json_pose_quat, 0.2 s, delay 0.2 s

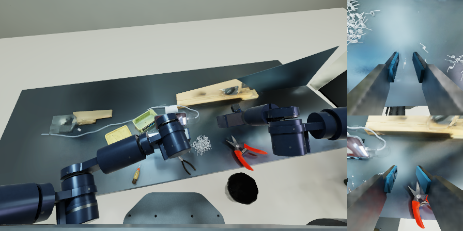R 516 -226 126, 47 11 -88, 21 -98 -1, 35. L 439 23 19, 15 2 -99, 16 -99 1, 25. Base. Head 0 57. Camera 157 -1 720, 54 0 -84, 0 -100 0
{"right": {"position": [0.516, -0.226, 0.126], "rotation": [0.032, -0.964, -0.099, -0.246], "gripper": 0.035}, "left": {"position": [0.439, 0.023, 0.019], "rotation": [0.002, -0.994, -0.082, -0.075], "gripper": 0.025}, "base": [0.000, 0.000, 0.000], "head": [0.000, 0.998]}

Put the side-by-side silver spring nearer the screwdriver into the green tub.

{"right": {"gripper": 0.034}, "left": {"position": [0.438, 0.023, 0.016], "rotation": [0.003, -0.994, -0.082, -0.074], "gripper": 0.024}}
